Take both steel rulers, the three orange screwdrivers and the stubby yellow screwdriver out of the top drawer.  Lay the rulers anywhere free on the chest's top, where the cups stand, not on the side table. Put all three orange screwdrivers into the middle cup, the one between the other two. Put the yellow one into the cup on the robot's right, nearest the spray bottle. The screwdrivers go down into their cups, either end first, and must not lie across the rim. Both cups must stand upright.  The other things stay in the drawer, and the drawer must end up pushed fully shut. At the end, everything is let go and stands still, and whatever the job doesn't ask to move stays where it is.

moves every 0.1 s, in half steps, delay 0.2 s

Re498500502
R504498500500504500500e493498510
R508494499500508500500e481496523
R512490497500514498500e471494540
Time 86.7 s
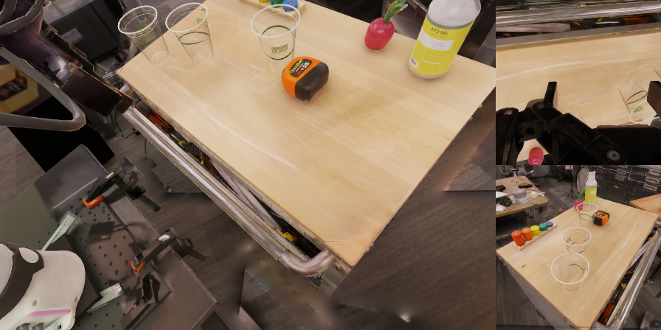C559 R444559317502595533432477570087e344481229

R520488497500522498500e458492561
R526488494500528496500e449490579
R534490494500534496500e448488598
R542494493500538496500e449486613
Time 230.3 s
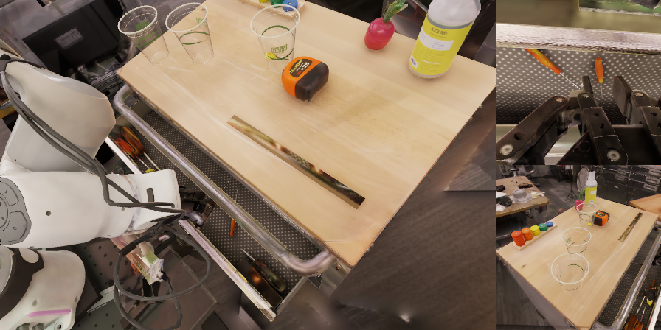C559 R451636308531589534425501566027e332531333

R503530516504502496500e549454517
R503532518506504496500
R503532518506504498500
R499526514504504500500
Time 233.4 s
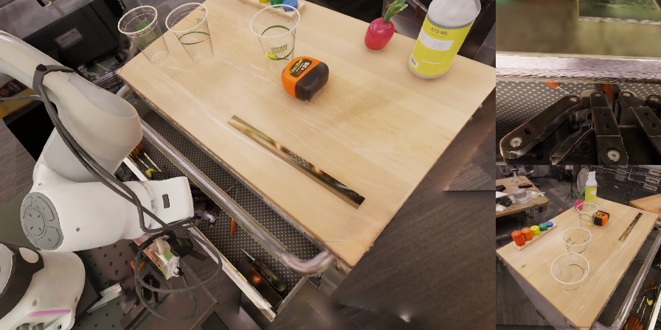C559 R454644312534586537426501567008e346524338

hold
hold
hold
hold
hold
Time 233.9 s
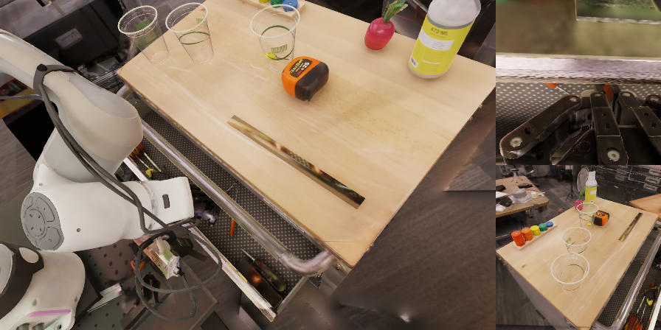C559 R454644312534586537426500567008e346523338

hold
hold
R501492490498504502492
R503486478496508504492
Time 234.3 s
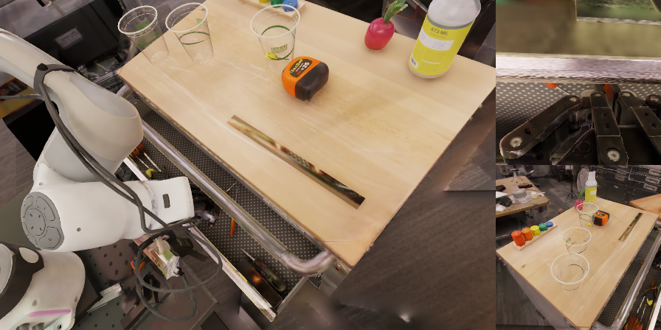C559 R454644312534586537426500567008e347523338

R510476465496508504492
R515466457498508504492
R525456446504504500492e539488510
R528452442508498499492e553496517
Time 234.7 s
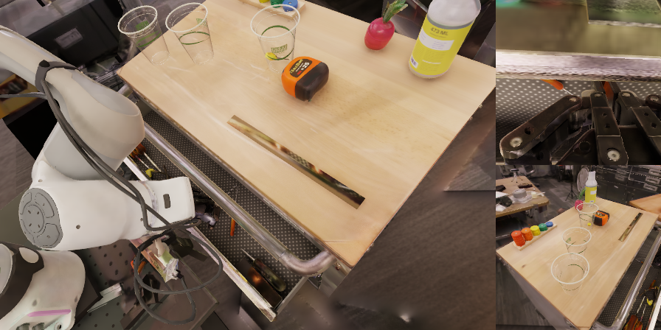C559 R454643309533588534426502567008e348522339

R529454446510488499492
R531456448508478497492
R531460456504466500492
R531466460500456500492e586562533
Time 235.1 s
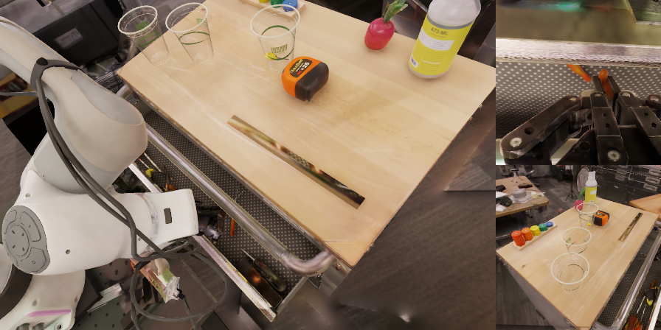C559 R458637300531588536424501565008e357521341

R528468464494446502492e582578531
R528470466488438503492
R524470470482432505492
R520472471476428506492
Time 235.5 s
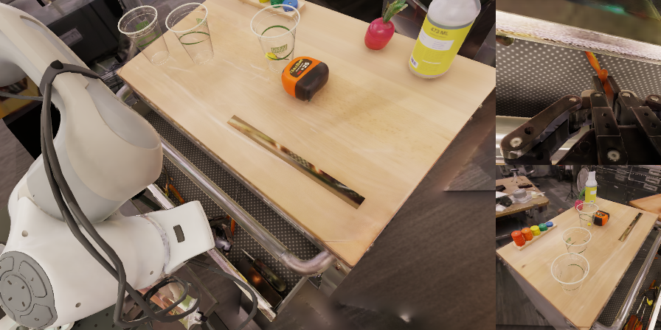C559 R461633295522589541412500548008e369524344

R511474477472424504492
R503476482470422502492e499568512
R495476488468420500492e477556510
R490474495468422500492
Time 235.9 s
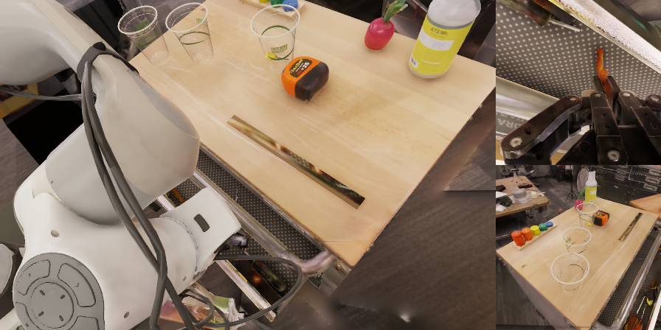C559 R463628289505594535400502510008e378531346

R488464497462428494492
R486458497453432489492e378544498
R486436497445444482492e335540487
R486416503440454478492
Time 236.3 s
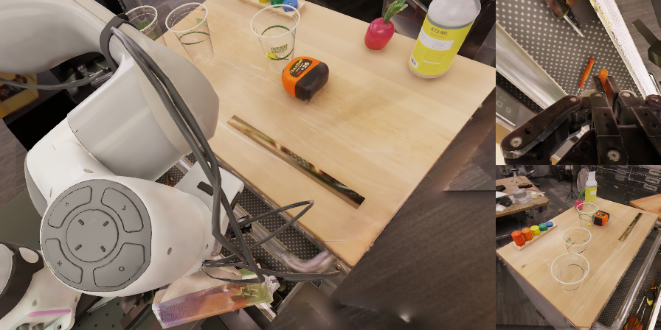C559 R462625287495597522403501477008e375533346

R489384511442470472492
R491362513442482468492e304542440
R490358539446500467492e323536433
R486366569452514471492
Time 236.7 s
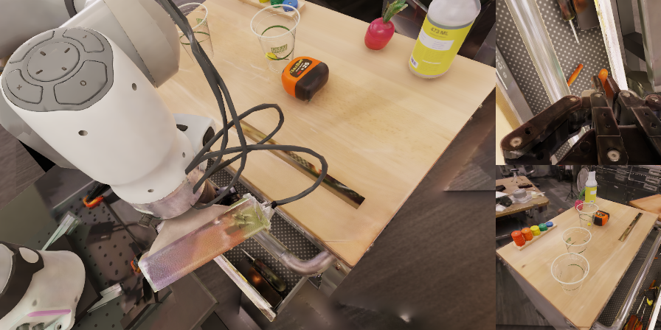C559 R461613287501600494412498453008e355535343

R479392610463528478492
R479414636469538484492e436508464
R474434652473546488492e471494482
R470444660475550492492
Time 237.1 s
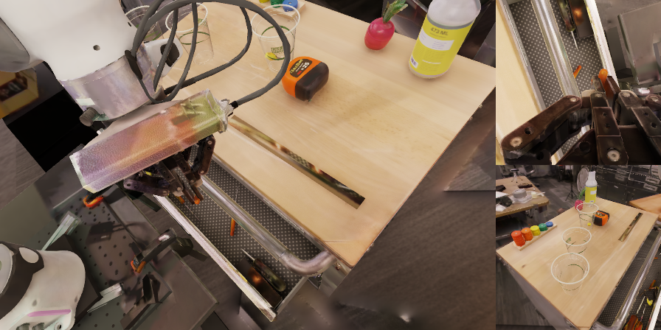C559 R459593298512594468410496457008e335535335

R465450669480550495492
R461450671482552497492e539458516
R463450671482552497492e558452522
R461450671482554499492
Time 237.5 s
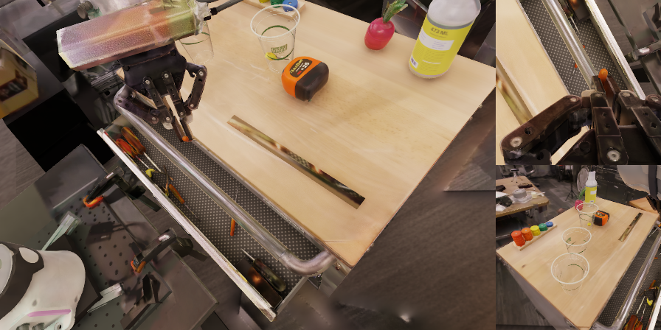C559 R457586317509589456404496473008e334534334

R459452673482554499492
R457454675480554501492
R455458671478552501492
R453460669476550502492
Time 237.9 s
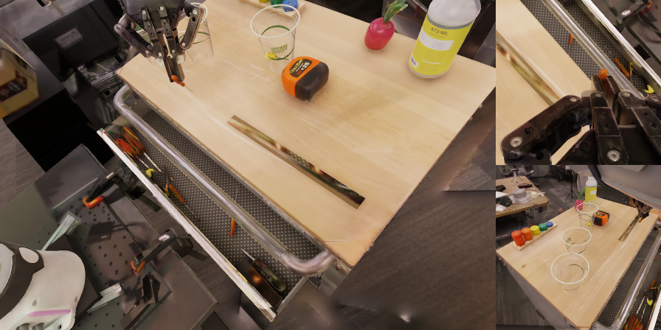C559 R454578340501585447400497494008e343529338

R452462659476546502492
R450462654476544502492
R447466642476540502492
R445468636478538501492
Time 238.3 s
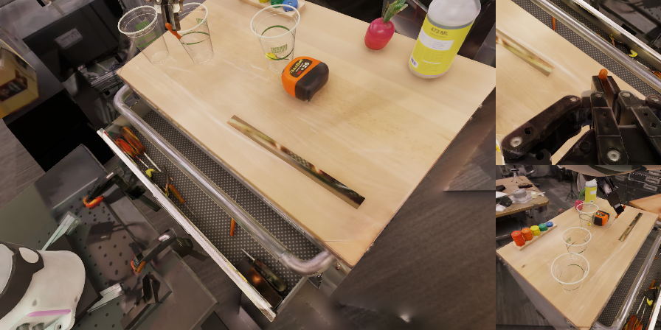C559 R453572362490581442401498515008e360526343

R448482602484528503492
R450492569488518503492
R451502541490512505492
R444512530492510505492
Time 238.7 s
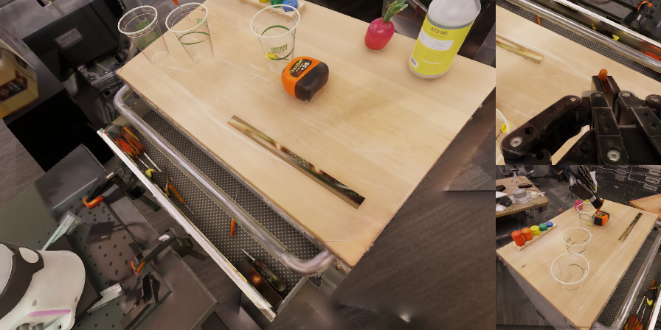C559 R452566376482577439404501529008e379523344

R442520526492508507492
R441522524492508507492
R451520519494506504492
R471514510496506500492
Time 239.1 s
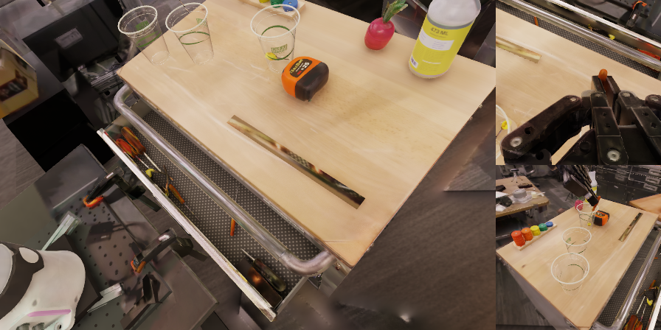C559 R450565379480576438405501531008e384523344

R488508501
R498504496
R500504496
R502504496
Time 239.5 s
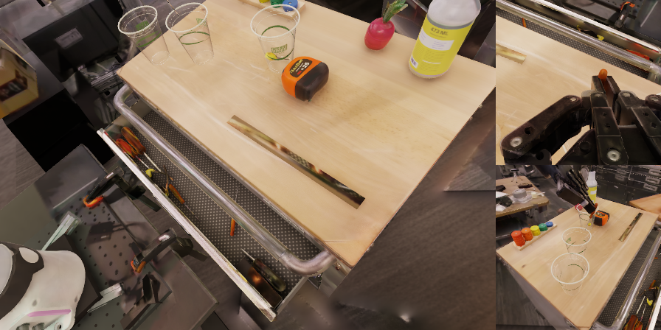C559 R445567382478574437406500533008e383523344

R502504496
R503524518
R505544540
R507548546
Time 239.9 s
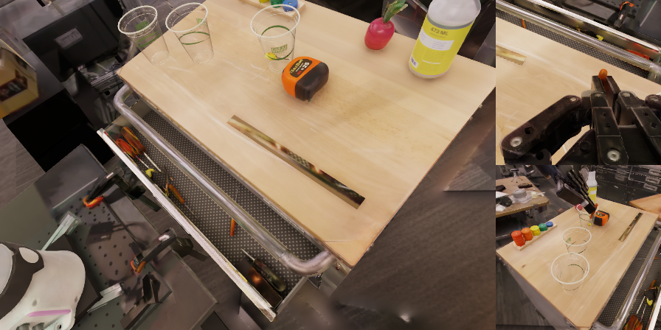C559 R445567382477574437406500534008e384524344

R514564537
R518572525
R517564517
R517562517
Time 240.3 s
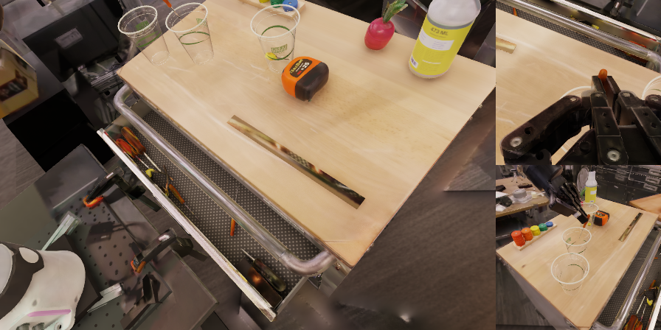C559 R444576387475574437407499536008e387527345

R517556517500496496492
R515550515502496496492
R517540513502496496492
R517534513504496496492
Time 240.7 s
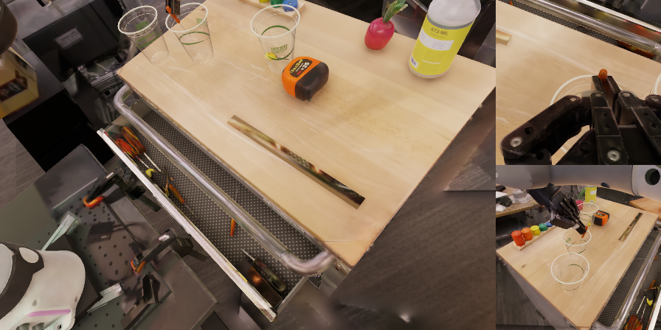C559 R444584387475573436406500535008e388531345

R515530511504496498492
R513528511
R513526509
R513526509
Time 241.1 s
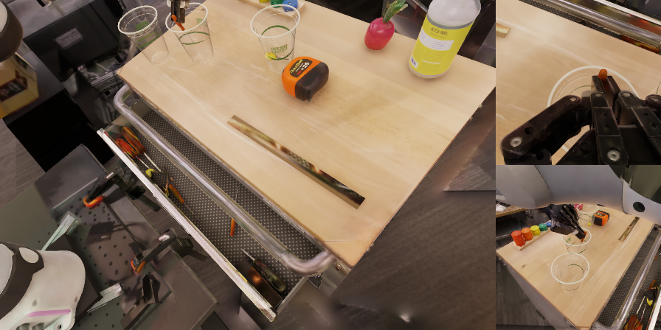C559 R445588388476573436406500535008e388533346

R513528509
R513526509
R512520507
R512514507
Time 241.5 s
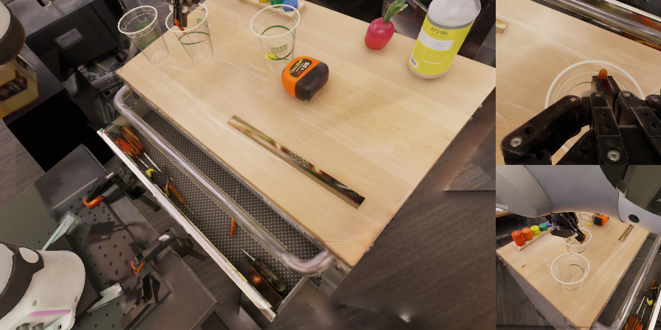C559 R445591388476573436406500534008e388534346

R512510507
R511508509
R511508509
R508506507
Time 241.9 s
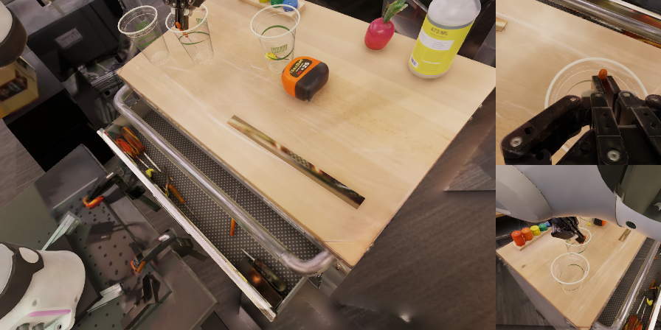C559 R445592388477573436406500534008e388535346

R506502504
hold
hold
hold
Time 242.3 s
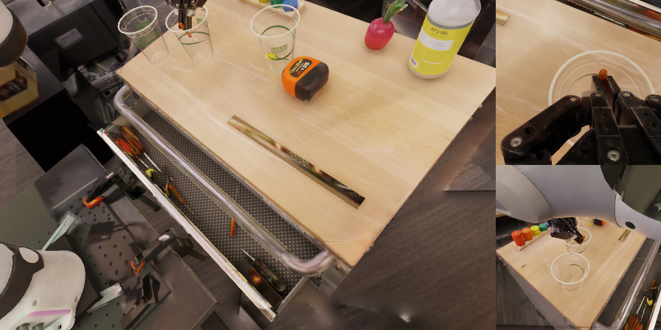C559 R447593389478574436406500533008e388535346

R498498502
R498498502
R498496502
R498496502
R498496500
R498496500
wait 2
R498500500500500498514
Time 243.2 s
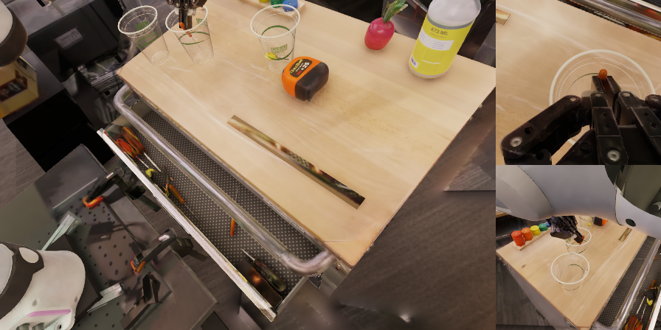C559 R447593389478574437406500533008e388535346

R500500498498500498505
R500500498498500498509
hold
R500488498500500500507
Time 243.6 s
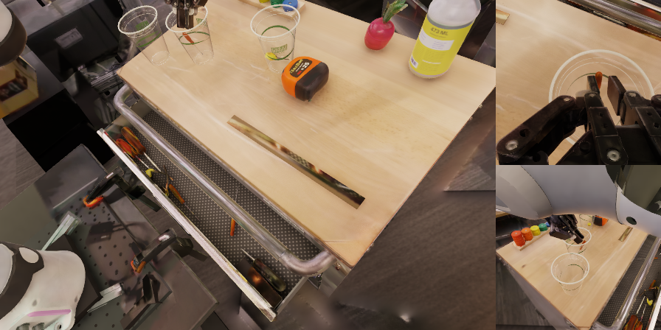C559 R447592389478574437406500534015e388534346

R500478500
R502448496502500498500
R501420492504500498500
R498404470512500495500
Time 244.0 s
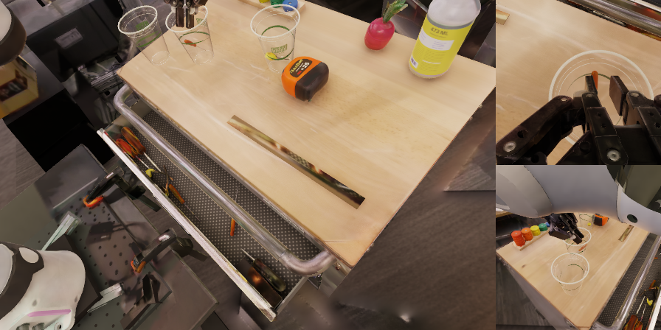C559 R447591390478575438406500534021e387533346

R491400448518500493500
R483428419522504493500
R477460399526508492500
R478494373525512490500
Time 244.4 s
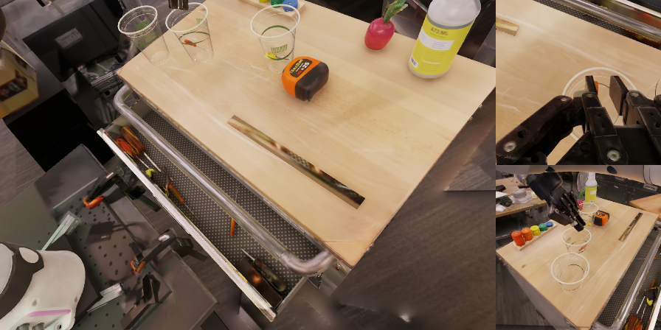C559 R448579387479579442407502536021e382528345

R479512355527514490500
R482522339529516486505e337496464
R483526329531518484505e347504458
R485536329531516482505
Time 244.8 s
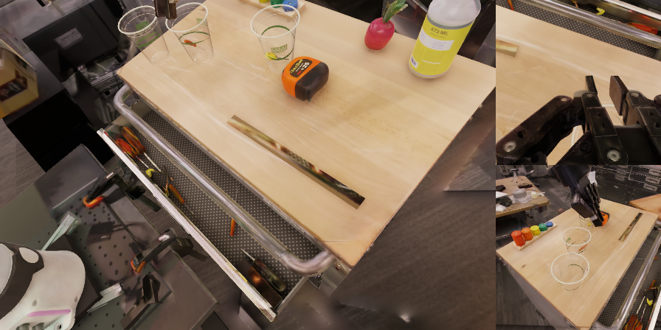C559 R445578371478587456411500545022e360523342

R485544333529514482500
R490554342527512480500
R496560350525512478500
R501564356523510477500e416544467
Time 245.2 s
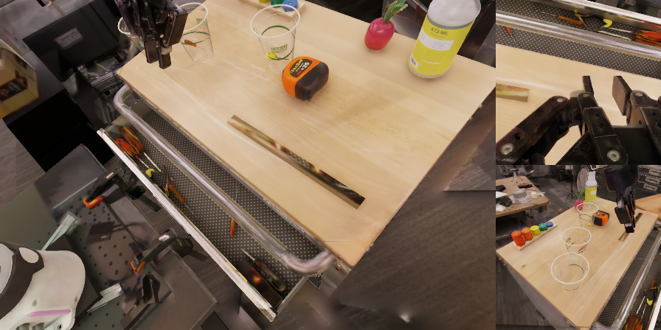C559 R442584350477592467416499555026e346522338

R503564360522510475500e424540467
R490578378517510479512
R477592399509512485512
R463610428501512490521
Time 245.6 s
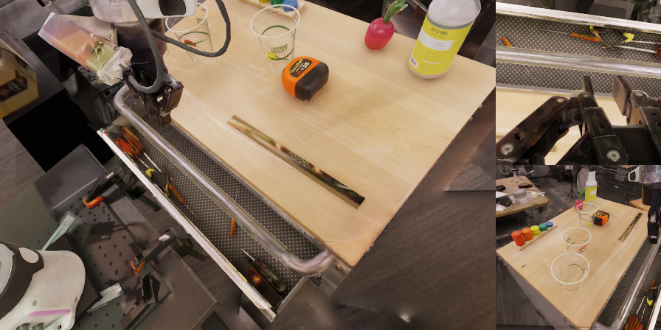C559 R440595328480595478422498563028e336525334

R459618449496512494511e457542481
R478580471493508492510e467534484
R497538488497504490500
R514502503501500488500
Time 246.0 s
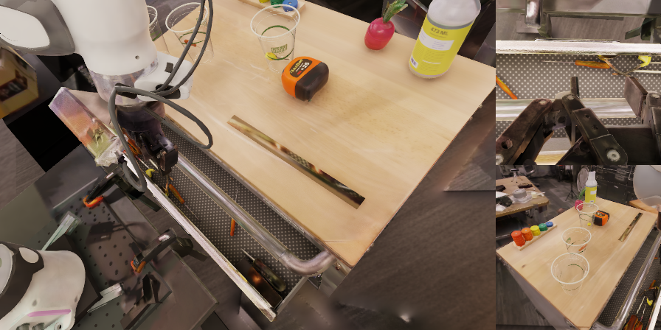C559 R432613316477595480428497570049e331528331

R521488511505498490500
R523486513505498490500
R521486513505498490500
R519486511505498492500
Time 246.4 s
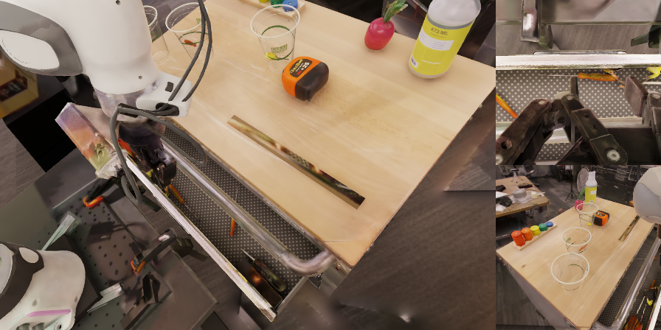C559 R430617314477595478430500571050e329529330

R512488505504498494500
R506494502
R504498498
hold
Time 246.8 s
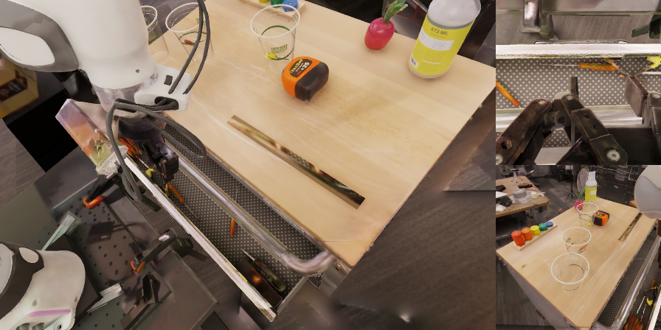C559 R433615316481596480430500571050e328530330

hold
hold
hold
hold
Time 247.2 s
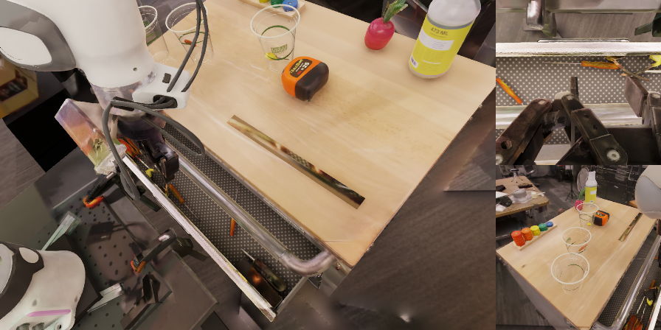C559 R433615316482596480429501571050e328531330

hold
hold
hold
hold
hold
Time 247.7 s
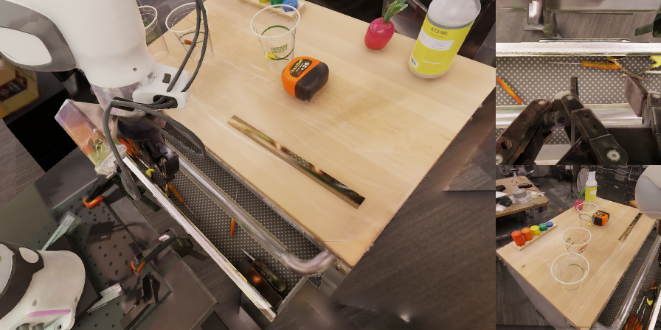C559 R433615316482596480429501570050e328531330

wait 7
R500500494502524496500
R501498488503546492500
R501498482505568486500
R503494478507578484500
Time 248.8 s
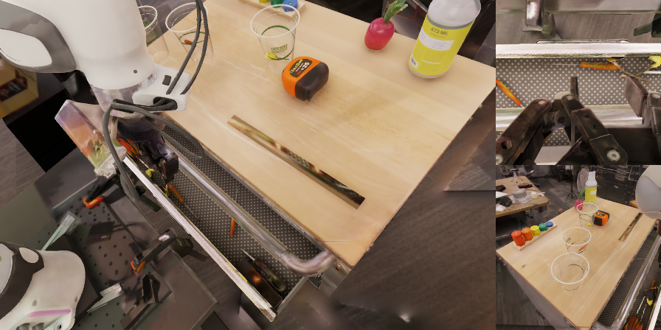C559 R433616315481596481432501573050e328531330

R503490480507582482500e481490481
R503488480505582480500e472492476
R501492482505582480500
R499496482503582478500
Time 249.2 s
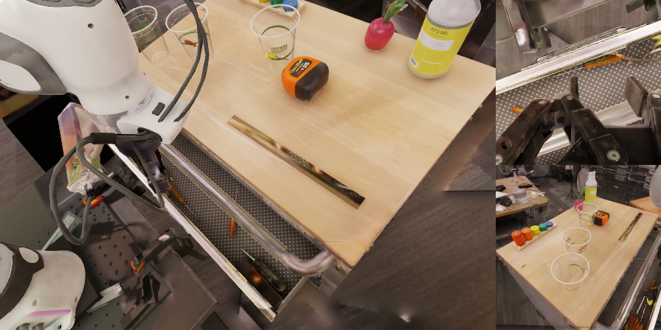C559 R433616312481598491462501592050e328531330

R497508480499582480500
R495516478495584480500e447502453
R494528476493584482500e447502451
R492538474491584483500
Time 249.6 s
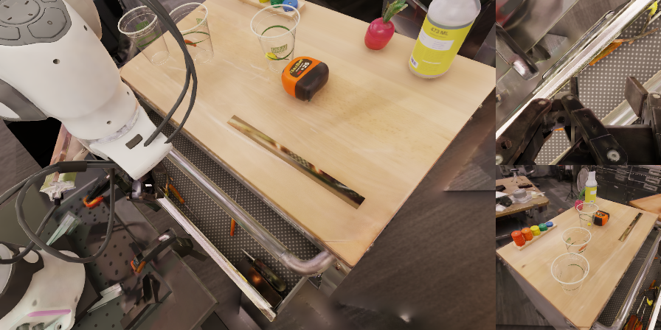C559 R433617310486599500502500600050e325531327

R488544475489584485500
R486544475489584485500
R489546479489576487500
R489550481491570489500e474488468
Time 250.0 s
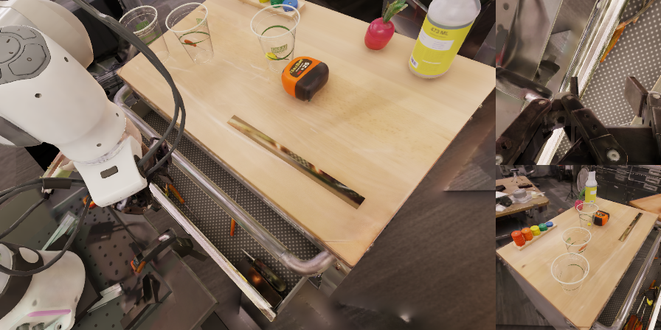C559 R432623307493600501541502591050e319532323

R491560485492548493500e493486490
R491570491494530496500
R492566495492516503500
R494560496490510507500
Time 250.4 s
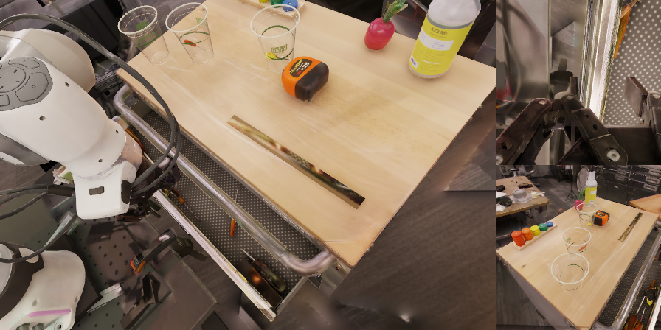C559 R430632303497600498567503574050e316535320

R498550502490508507500
R502546504490506507500
R502538506494506504500
R505530508496504500500
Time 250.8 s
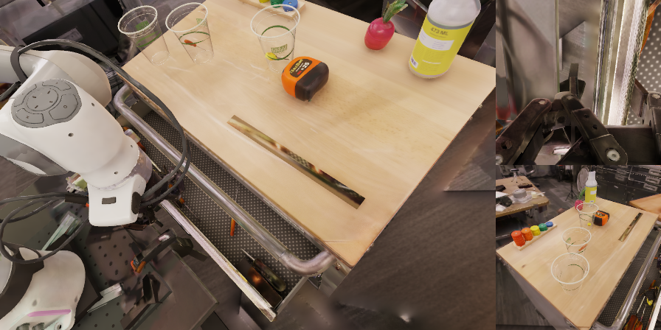C559 R428639302494600494569508572050e319536323

R507524508
R506522506e515484511
R504516506e512482507
R504510506
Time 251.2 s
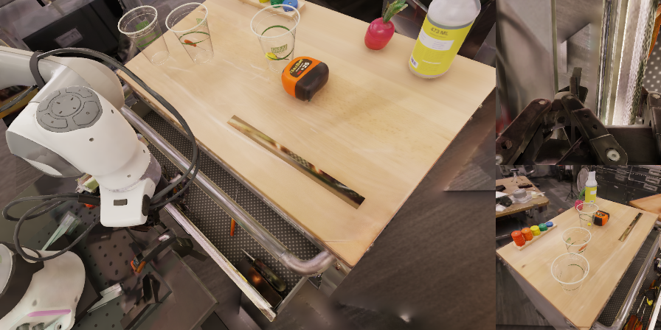C559 R428643302491599493569511571050e322537326

R503506508
R503502508
R503502508
R503502508
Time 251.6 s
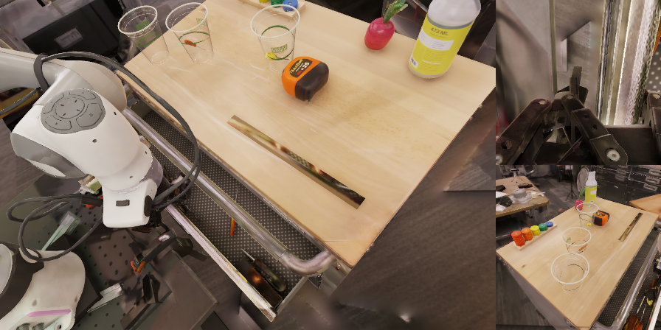C559 R428645301492599492569511571050e322537326

R501502508
R498502506
R498502502
hold
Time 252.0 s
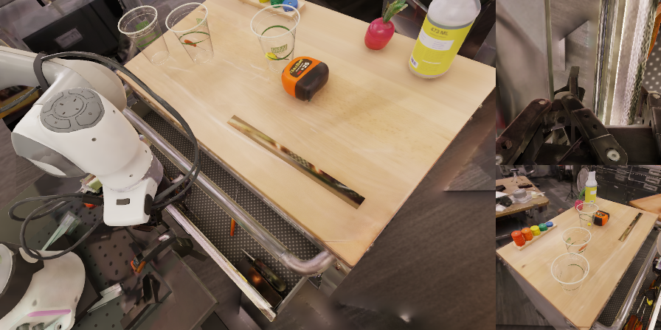C559 R429645302493599493569510571050e323535326

hold
hold
hold
hold
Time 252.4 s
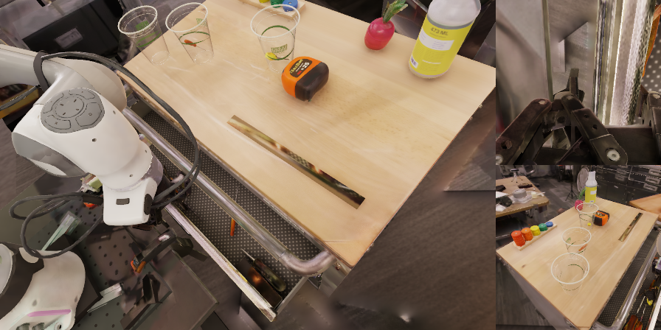C559 R428645303493599493570510571050e323534327

hold
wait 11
R508502503506500494500
R514504507515500487500
R521508511523500479500
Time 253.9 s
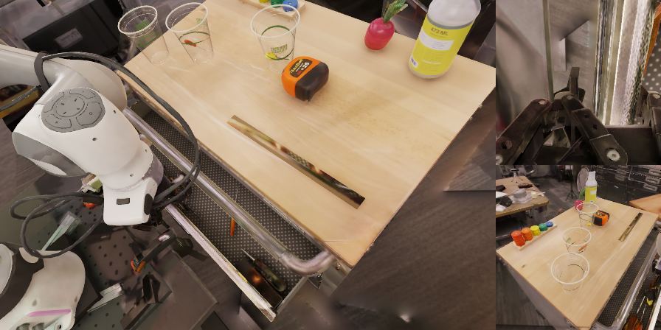C559 R429645302493599492570510571050e323535327

R523508511526500474500
R523506509524496474506
R500500500500500500506
R500500500500500500505
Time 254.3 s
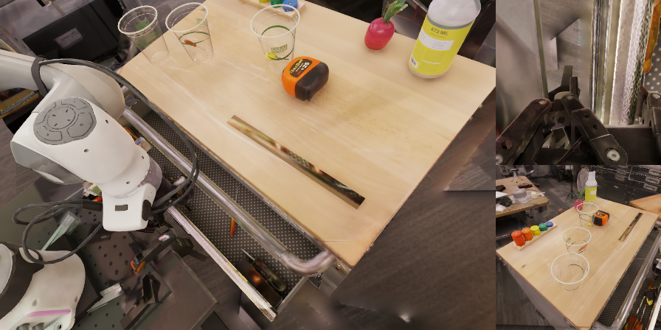C559 R430646303498600497572504570050e322535326

R490494499
R490494501
R490494501e493492492
R492494501
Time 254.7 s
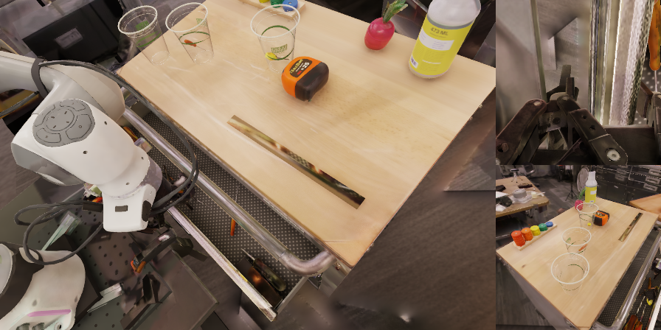C559 R431646302498600497572504569056e322536326

R494492502508498495500
R498488504513496489500
R503490508521496483500
R505494508525494478500
R504496506521494481500e487470481
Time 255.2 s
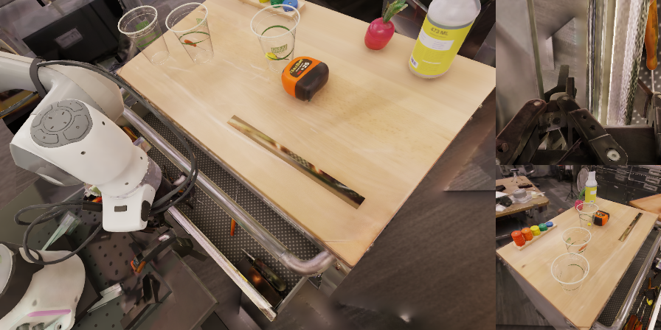C559 R431646303500600499572501569056e321536325

R504496504517494485500e497468492
R505498508517494487505
R505500510519496489505
R500500504516496493500
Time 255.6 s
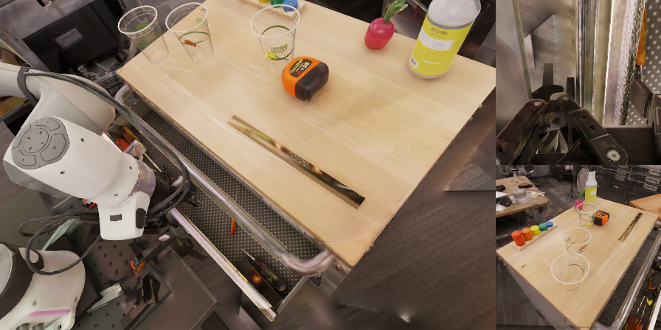C559 R434646304510599506571489569057e319536323

R498498500512496495500
R496496500508498497500
R496496498508498497500
R496496498508498497500
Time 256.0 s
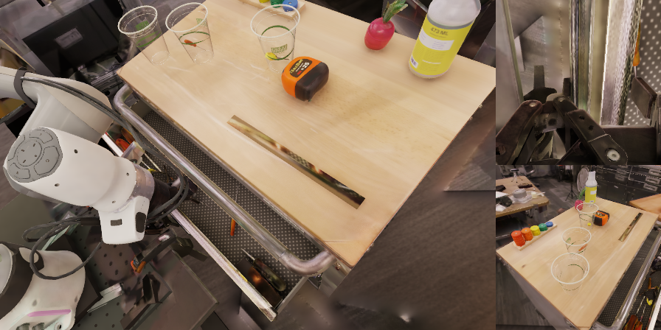C559 R435647305513599510570484569061e318536322

R496496498508498497500
R496496500506498498500
R494496500
R494498500e510476505
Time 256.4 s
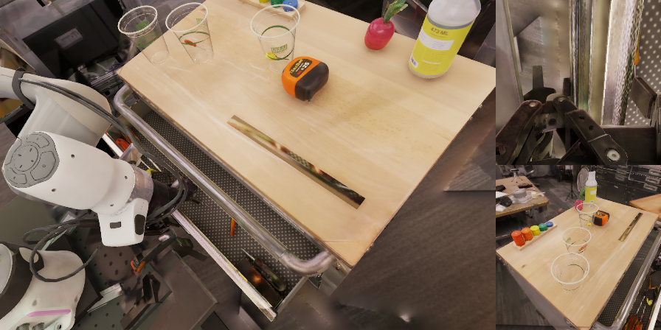C559 R435647305514598512570481569061e319535323

R496498500e508484503
R498498502
hold
R504498502
